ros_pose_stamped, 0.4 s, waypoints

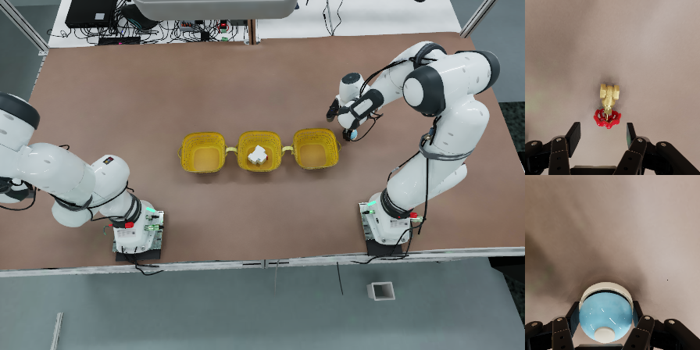R 372 -442 12, -14 -24 -96, 87 -49 -1, 65. L 155 776 102, 21 -35 -91, 86 51 0, 60. Camera -303 -4 1197, 37 -1 -93, -3 -100 -1
right_pose: {position: {x: 0.3716, y: -0.4421, z: 0.0120}, orientation: {x: 0.853, y: 0.502, z: -0.125, w: 0.070}}
right_gripper: {position: 0.0650}
left_pose: {position: {x: 0.1552, y: 0.7765, z: 0.1019}, orientation: {x: 0.482, y: 0.851, z: -0.102, w: 0.181}}
left_gripper: {position: 0.0602}

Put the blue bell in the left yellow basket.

right_pose: {position: {x: 0.3702, y: -0.4349, z: 0.0448}, orientation: {x: 0.853, y: 0.504, z: -0.122, w: 0.068}}
right_gripper: {position: 0.0247}
left_pose: {position: {x: 0.1553, y: 0.7765, z: 0.1019}, orientation: {x: 0.482, y: 0.851, z: -0.102, w: 0.181}}
left_gripper: {position: 0.0598}
